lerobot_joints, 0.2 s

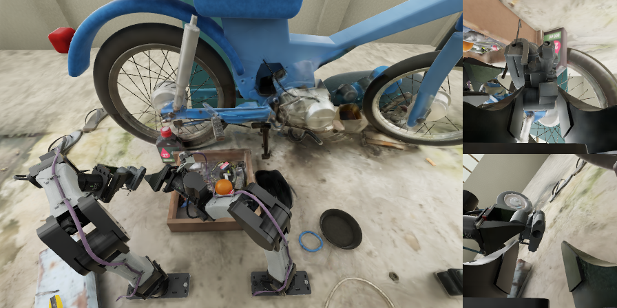R joints 51 111 56 59 -2 46, 319 242 210, 59 80 8, 60 -36 -71, 64. L joints 45 95 84 -71 35 -107, 322 353 218, 49 -33 -81, 51 86 -4, 44. Camera -91 -12 820, 64 -4 -76, -2 -100 3
{"right_j1.pos": 51.2, "right_j2.pos": 110.7, "right_j3.pos": 56.2, "right_j4.pos": 59.3, "right_j5.pos": -2.5, "right_j6.pos": 45.8, "right_grip.pos": 74, "left_j1.pos": 45.3, "left_j2.pos": 94.7, "left_j3.pos": 83.5, "left_j4.pos": -70.8, "left_j5.pos": 35.3, "left_j6.pos": -106.9, "left_grip.pos": 51}

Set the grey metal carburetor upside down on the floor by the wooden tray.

{"right_j1.pos": 51.7, "right_j2.pos": 113.5, "right_j3.pos": 56.9, "right_j4.pos": 64.8, "right_j5.pos": -2.9, "right_j6.pos": 47.3, "right_grip.pos": 67, "left_j1.pos": 44.9, "left_j2.pos": 91.7, "left_j3.pos": 83.1, "left_j4.pos": -65.7, "left_j5.pos": 40.3, "left_j6.pos": -109.3, "left_grip.pos": 0}
